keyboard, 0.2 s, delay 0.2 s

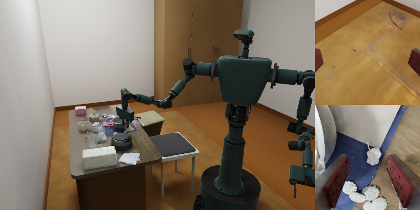R -243 763 1646, -3 99 14, 78 11 -62, 36. L 708 801 909, -33 59 -73, -90 2 43, 86. Base. Head -45 39. Camera 822, 0 34 94, 100 0 0

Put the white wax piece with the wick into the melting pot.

R> d1 f12 s4 e2 x8
